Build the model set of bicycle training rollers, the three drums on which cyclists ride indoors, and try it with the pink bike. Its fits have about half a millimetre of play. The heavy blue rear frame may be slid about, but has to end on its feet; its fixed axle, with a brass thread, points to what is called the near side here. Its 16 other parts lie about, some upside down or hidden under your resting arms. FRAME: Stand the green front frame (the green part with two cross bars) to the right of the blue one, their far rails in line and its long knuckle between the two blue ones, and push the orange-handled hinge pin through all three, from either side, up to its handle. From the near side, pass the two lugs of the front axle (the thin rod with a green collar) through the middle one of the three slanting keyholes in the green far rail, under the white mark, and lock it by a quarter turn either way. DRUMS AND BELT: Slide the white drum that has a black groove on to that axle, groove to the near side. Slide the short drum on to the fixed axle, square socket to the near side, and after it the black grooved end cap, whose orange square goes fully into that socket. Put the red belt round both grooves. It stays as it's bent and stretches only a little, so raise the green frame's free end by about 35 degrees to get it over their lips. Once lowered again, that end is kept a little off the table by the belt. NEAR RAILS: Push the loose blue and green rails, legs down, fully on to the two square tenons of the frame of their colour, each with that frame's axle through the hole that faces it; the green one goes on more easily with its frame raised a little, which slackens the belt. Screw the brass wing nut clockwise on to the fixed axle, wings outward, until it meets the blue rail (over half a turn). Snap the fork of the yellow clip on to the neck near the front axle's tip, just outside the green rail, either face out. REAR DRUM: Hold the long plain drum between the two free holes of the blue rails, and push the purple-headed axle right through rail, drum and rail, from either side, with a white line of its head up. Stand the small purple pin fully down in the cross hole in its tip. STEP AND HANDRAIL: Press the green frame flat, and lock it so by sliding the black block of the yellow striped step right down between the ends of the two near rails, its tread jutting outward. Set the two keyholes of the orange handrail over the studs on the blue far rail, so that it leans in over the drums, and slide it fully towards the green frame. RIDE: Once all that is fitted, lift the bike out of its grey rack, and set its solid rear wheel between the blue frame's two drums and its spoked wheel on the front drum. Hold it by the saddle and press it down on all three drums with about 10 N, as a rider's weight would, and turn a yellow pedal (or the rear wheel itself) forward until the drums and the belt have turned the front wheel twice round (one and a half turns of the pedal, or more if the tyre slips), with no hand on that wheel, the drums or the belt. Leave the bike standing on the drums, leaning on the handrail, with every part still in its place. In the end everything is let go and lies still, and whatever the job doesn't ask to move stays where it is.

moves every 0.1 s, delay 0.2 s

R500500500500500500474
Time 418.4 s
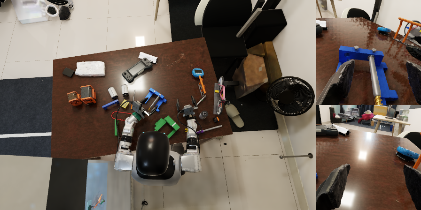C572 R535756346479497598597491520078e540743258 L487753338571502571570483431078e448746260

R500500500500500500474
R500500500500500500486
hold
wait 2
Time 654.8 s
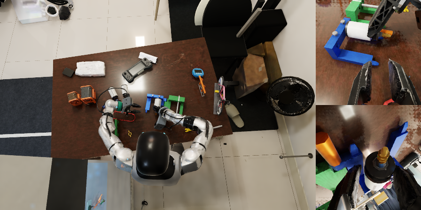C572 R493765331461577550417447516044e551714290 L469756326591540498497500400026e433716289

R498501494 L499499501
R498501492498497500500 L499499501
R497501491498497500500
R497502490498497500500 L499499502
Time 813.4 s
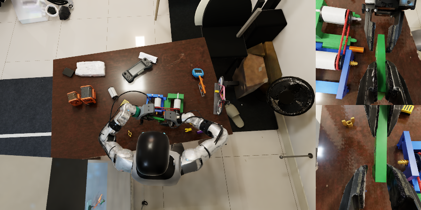C572 R497754308412548503508509599026e566707280 L490746310576564488492492401012e430725280

hold
hold
hold
hold
hold
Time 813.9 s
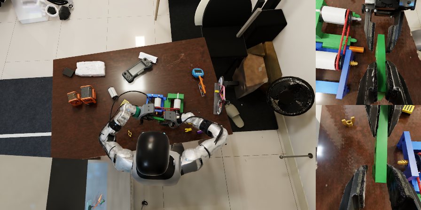C572 R497754308413548502507508599026e566707280 L490746310576564489492492401012e430725280

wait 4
R500500500500500500474
R500500500500500500474
R500500499500500500488
R500500499500500500489
R500500499500500500489
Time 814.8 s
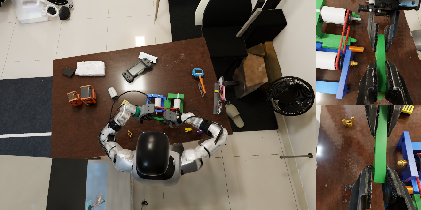C572 R497754308413549503507508599012e566707280 L490746310576564488492492401012e430725280

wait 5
L500500499500500500517
L500500500500500500517
L500500499500500500513
hold
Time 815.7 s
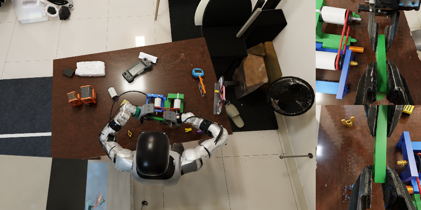C572 R497754308413549503507507599012e566707280 L490746310576564488491492401025e430725280

hold
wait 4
L493495501
L486489502
L482484502
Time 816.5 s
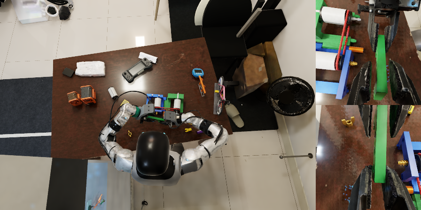C572 R497754308413549503507507599012e566707280 L490745310576564489492492401027e430725280

L483482502
L490487501
L497493500e495491500
L500497500e497494501
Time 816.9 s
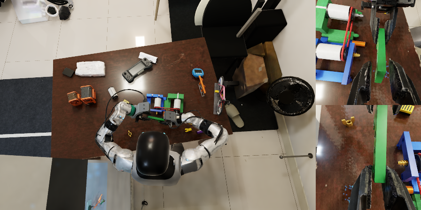C572 R497754308413549503507507599012e566707280 L484741311576565489492492401027e427722279

hold
hold
hold
hold
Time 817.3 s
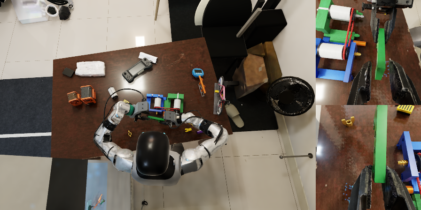C572 R497754308413549503507507599012e566707280 L483740311576564489492493401027e426720279

hold
hold
R515502501500500493490
R530504501501499487490
